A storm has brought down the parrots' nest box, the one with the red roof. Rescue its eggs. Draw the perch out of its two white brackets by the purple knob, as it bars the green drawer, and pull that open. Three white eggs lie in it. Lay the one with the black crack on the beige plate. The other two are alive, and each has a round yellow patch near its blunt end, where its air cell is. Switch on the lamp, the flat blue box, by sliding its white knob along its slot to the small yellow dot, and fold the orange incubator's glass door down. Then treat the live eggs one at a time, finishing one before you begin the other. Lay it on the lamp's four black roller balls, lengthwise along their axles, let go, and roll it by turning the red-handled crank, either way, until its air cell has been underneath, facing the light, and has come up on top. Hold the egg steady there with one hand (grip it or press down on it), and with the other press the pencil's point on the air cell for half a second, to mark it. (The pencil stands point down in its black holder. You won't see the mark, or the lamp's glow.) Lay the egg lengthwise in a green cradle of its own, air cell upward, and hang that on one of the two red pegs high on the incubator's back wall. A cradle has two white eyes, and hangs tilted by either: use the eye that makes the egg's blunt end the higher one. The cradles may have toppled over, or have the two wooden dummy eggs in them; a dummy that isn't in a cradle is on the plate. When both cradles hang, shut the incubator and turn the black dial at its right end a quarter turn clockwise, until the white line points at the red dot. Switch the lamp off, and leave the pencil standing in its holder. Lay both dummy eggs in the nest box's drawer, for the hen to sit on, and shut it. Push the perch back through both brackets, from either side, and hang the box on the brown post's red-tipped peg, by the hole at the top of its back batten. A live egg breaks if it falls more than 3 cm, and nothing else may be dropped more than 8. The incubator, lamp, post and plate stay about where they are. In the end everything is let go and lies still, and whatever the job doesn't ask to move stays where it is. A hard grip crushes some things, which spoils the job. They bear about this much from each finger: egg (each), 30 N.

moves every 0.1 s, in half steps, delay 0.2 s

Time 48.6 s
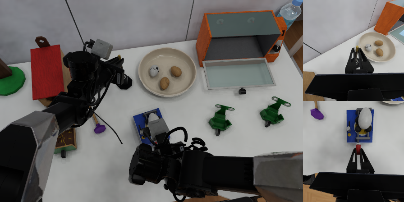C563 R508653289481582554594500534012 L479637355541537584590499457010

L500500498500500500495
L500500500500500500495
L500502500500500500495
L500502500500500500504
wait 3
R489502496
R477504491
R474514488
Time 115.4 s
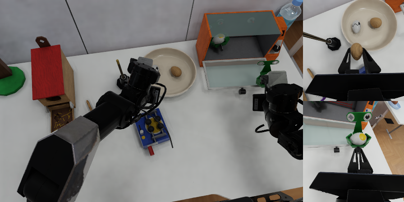C563 R595647339525548584593464493008 L496653338516572568597500477033

R493500611500488490500 L362474445
R495498603 L363478443502500498500
R495492585 L365482443502502500500
R493490572 L362486445
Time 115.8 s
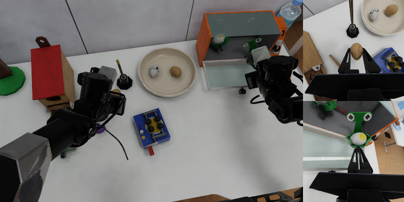C563 R593648361518548586588452508008 L472651328519572567596500473033

R496492540 L365492443502500500500
R498492518 L365498443
R499490504 L371512451502498500500
R499490504 L382528457
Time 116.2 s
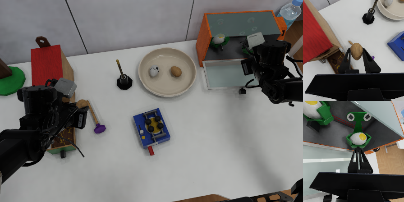C563 R592648371518548586588453508008 L447650318521571567595501469033

R499490504 L431544479
R499490504 L475554503
R500492502 L505560513
R500494502 L510560512
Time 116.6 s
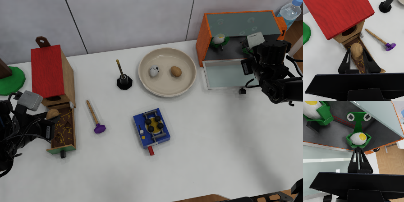C563 R592648371518548586588453508008 L428654313520570569596502471033

R500496500 L507542506
L504522499
L503510496498502500514
L502502498500502500510
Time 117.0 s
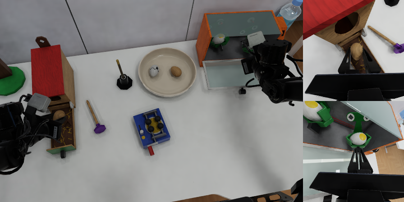C563 R592647372518547587588453507008 L429662315521570568595501470033

L503504496498500500505
L501502496
hold
hold
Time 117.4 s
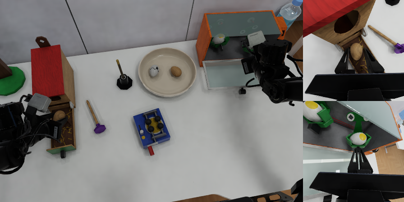C563 R592647372518546587588453507008 L429662315521571568595501470043

hold
hold
hold
hold
hold
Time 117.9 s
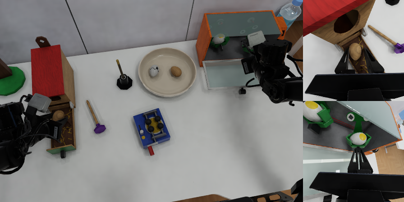C563 R592647372518546587588453507008 L429662315521571568595501470043

hold
R500500510 L496468489
R500502520502500498500 L492436478
R499504524 L529426477503510505494
R500504520 L570434478500518508494
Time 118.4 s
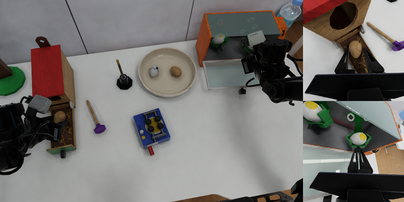C563 R592646373518546587588453507008 L430662312522573564595498469043

R499504514 L610460474494528509488
R500500510 L625472479492532509490
R500500508 L631480478490532508495
R500502508 L631482478488532508500
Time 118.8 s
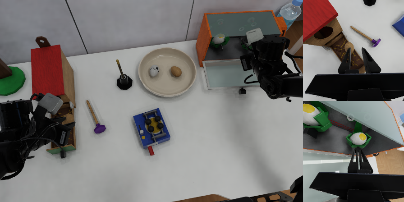C563 R592647376518545587588452507008 L447652306527577557589502455029

R498504512 L631484478488534508500
R497504514 L631486478488534508500
R498506518 L627492479488530508500
R497508522 L623494481488528508500
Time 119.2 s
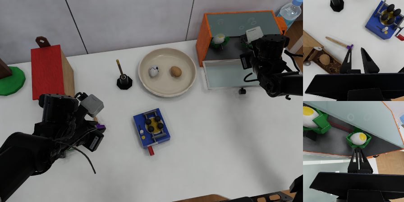C563 R592647377518545587588452507008 L469649302533583545579502439029

R499506516 L597496485491524506500
R498504508 L576498489493520505500
L540502496495510503500
L516502503
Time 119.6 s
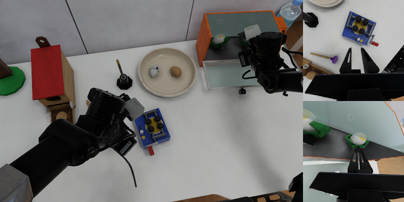C563 R592648380518546587588452507008 L491648297536588532566500425029

L501502504
L499500504
L499498504
L499498504
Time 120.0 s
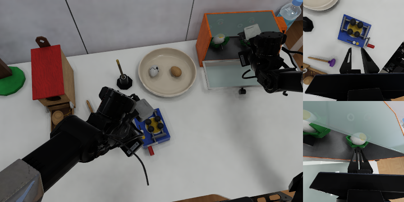C563 R592648380518545587588452507008 L493648297536588530564500423029

hold
hold
hold
hold
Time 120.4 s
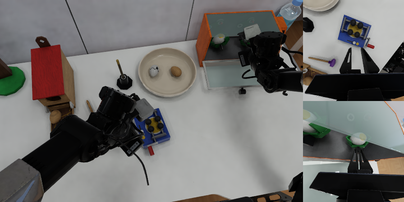C563 R592648380518546587588452507008 L493648297536588531564500423029

hold
hold
hold
R500500500502500500521 L507522508
R500500500502500500521 L513542517
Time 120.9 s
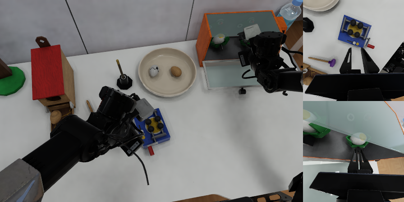C563 R592648380518546587588452507008 L493648297536588531564500423029

R503502468500500500513 L513558517
R503500435 L511562515
R505494415 L507540508
R504492413 L500520502
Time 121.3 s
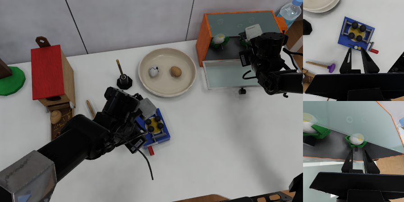C563 R592647378518544588588452506027 L496654301537587532564501423029

R459492432491488506521 L498508498498498500477
R416490450483478513521 L498502498498498500477
R381492475480470518511 L498502498498500500490
R368498489479466520500
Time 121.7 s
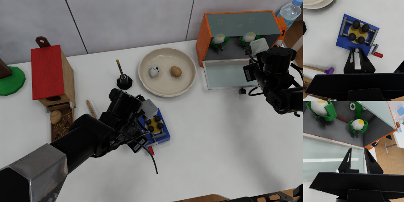C563 R589646363514548586589455511042 L496658302536588530565500424014

R362506494478464518500
R362518494476466517500
R362524494476466517500
R363526492476466517500
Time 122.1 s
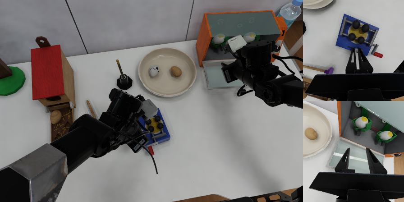C563 R564645361487561578588471537048 L496658302536588530565499424011

R371532492478468518500
R379534493478470516500
R405536495483478513500
R425532497488484510500
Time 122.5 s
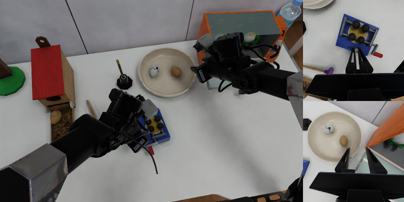C563 R539649360462568562580491559048 L496658302536588530565499424011

R460522496493490505500
R484508499
R496504497
hold
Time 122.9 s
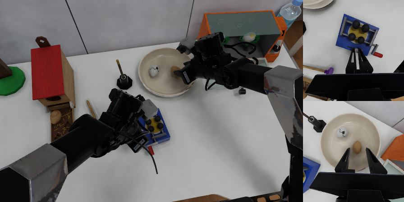C563 R527655359452570553574500567048 L496658302536588530565499424011

R496502497
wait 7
R497524505498504498495 L496500509502500500504
R492548511498508498495 L492498521
R489558512498506500500 L490498527
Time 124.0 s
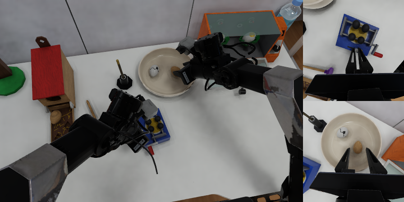C563 R527655359452570553574500567047 L496658302536588530565499424011

R490556508 L488498530
R497532505 L490498531
R500512502 L490500531
R500500500500502498494 L492500521
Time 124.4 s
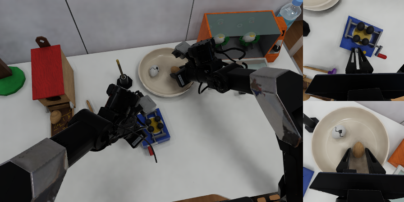C563 R524663361454571554576500565044 L495658305536588530565500424011

R500498500500502498494 L496498511
R500498500502500500488 L496500507
R502500500500500500488 L496500507
R502500500500500500491 L496500507
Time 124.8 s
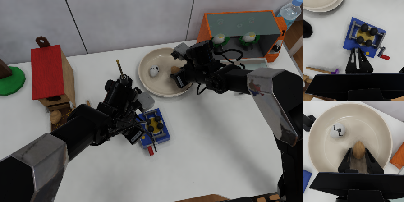C563 R524664361454571554576500565037 L494658307537588530564499423011

R504498503500502500493 L496500507
R502500500500500500494 L496500507
R500498500500500500494 L497500505
R500500500500500500504 L497500505500498500518
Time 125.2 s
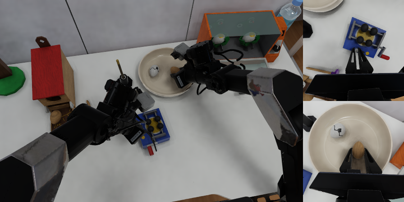C563 R524664361454571554576500565033 L494658307537588529564499423011

L497500505500498500518
L500500502500500500511
L506498493
L506498493
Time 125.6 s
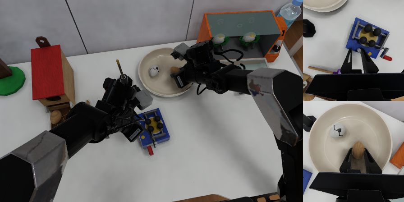C563 R524664361454571554576500565033 L493658309536588530565500424027

L503498495
L503498496
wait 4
R510466492 L488470489
R518434481 L476442479500498500500
R499426447504508501500 L448432475509476494521
R476436419506516501500 L426440472519454490521
R449466381500516500500 L408450460519444490511
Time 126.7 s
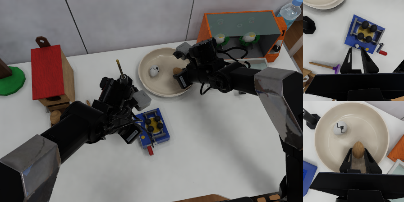C563 R527658358456572554578500563033 L491653306535588531567499426032

R439484371498516498500 L407450456520442490500
R437490370500516498500 L421456465518452492500
R437486370500514498500 L439464471516464491500
R440484375500514498500 L464478484509482496500
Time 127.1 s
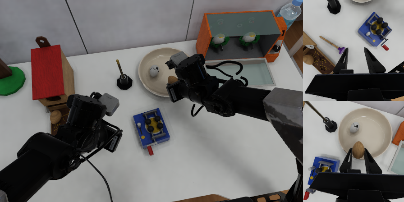C563 R517650336467570563588499547033 L473644299524581553591500459048

R441484381500514498500 L484490490504494499500
R450488406500510498500 L495498497
R458490428500506498500 L496502497
R477498463 L496502499
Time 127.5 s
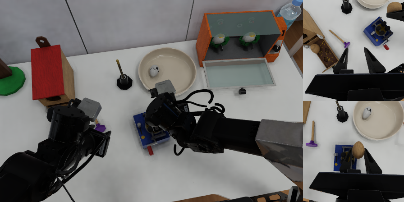C563 R508647314476571567593499536033 L469641297521578558594500466048

R488500487
R496500497
hold
hold
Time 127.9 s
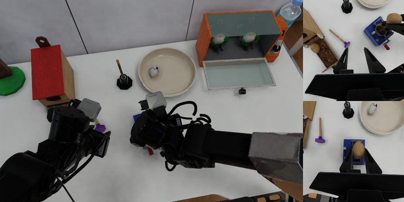C563 R505647309477571567594498534033 L469641297521579558594500467048

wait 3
R500514500500498498500
R500526502498496498500
R500534500499496496500
R504538501499496496500
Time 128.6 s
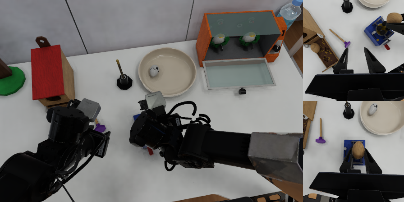C563 R505647310477571567594498535033 L469641297521579558594500467048

R504524501
R504512501
R504504503498500498518
R504502503498500498518
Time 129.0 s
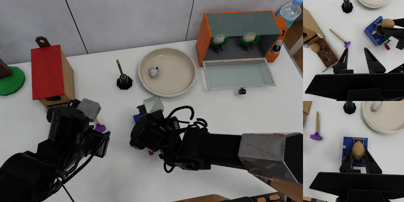C563 R504652309477571566593496537033 L469641297521579558594500467048

R502500502500500500511
hold
R504502503
hold
